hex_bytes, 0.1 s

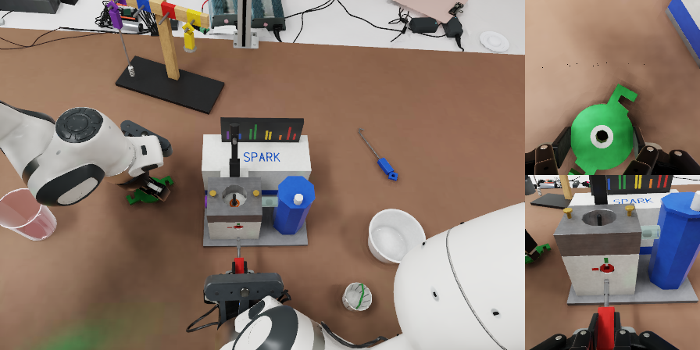R 3 753 206, -3 63 78, 100 0 4, 20. L -221 829 419, 10 98 19, 88 0 -47, 68. Camera 848, 6 87 49, 100 -7 0

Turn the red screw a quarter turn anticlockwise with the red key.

800800800800800800FFF800800800800800800AE7
